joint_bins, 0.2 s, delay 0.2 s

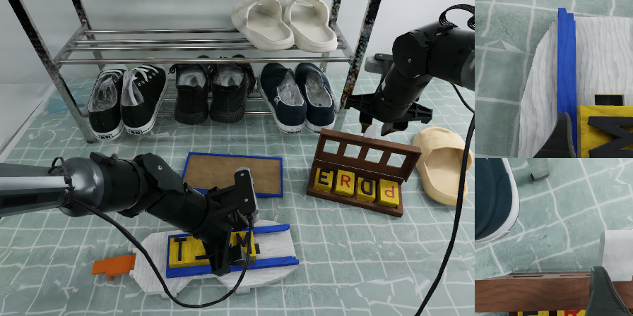R joints 13 108 -91 -12 57 36, 452 -244 142, 34 -13 -93, -33 -94 1, 31. L joints -30 94 -48 -59 35 96, 244 24 67, 6 -57 -82, -99 -10 -1, 61. Camera 2 35 527, 69 0 -72, -1 -100 0

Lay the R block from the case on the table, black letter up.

135 112 154 116 114 143 123 128 128 128 128 128 128 162
